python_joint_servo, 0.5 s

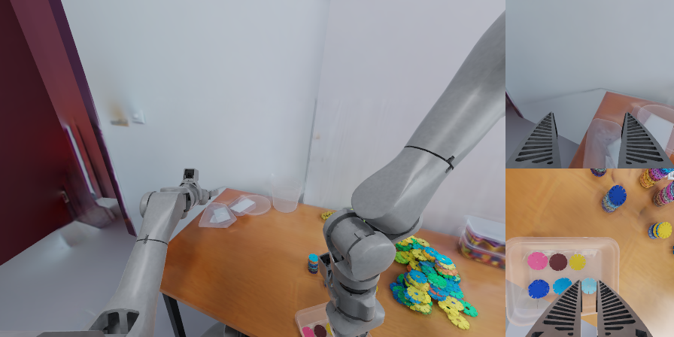R joints 40 -26 -156 -145 164 5 -49, 9 -201 23, 5 -20 -98, 23 -95 21, 26. L joints 68 0 0 -101 0 55 1, 509 233 116, 88 1 -47, 1 -100 -1, 119. Base. Camera -240 25 584, 90 -1 -43, -1 -100 0
right.servo_j([0.692, -0.445, -2.717, -2.527, 2.854, 0.095, -0.863])
right.gripper.move(0.026)
left.servo_j([1.184, 0.005, 0.003, -1.763, -0.006, 0.965, 0.014])
left.gripper.move(0.119)
base.move(0.000, 0.000, 0.000)

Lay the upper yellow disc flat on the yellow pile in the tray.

right.servo_j([0.691, -0.445, -2.713, -2.517, 2.855, 0.086, -0.863])
right.gripper.move(0.041)
